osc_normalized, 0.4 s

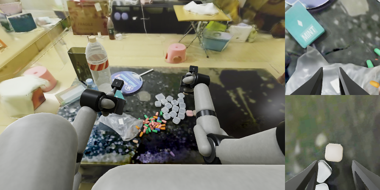R 647 -199 59, 61 -16 -78, -25 -97 0, 50. L 491 168 92, 56 -19 -81, -31 -95 0, 23. Base. Camera 64 59 611, 70 0 -72, 0 -100 0

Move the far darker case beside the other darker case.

[0.110, -0.098, -0.150, -0.023, 0.014, -0.052, -0.12, 0.000, 0.000, 0.000, 0.000, 0.000, 0.000, 0.49, 0.000, 0.000, 0.000]
